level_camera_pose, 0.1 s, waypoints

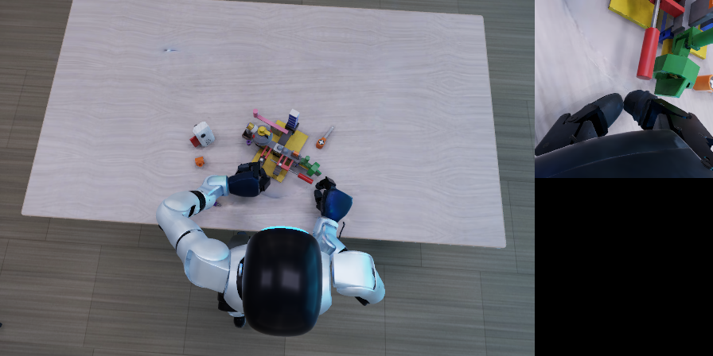R 159 965 189, -32 80 50, 27 -44 86, 0, tips -14 87 123, -12 93 121, -51 51 54. L -29 954 254, 33 51 80, 92 1 -38, 18, tips 1 69 126, 2 95 130, 43 43 56. Camera 996, 0 97 23, 100 0 0
R540741297468580550527456586000t500500500i500500500m500500500 L493738314533551580592501462018t500500500i500500500m500500500

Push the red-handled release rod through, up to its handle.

R540741297468580551527456586000t500501500 L493738314533550580592500461000
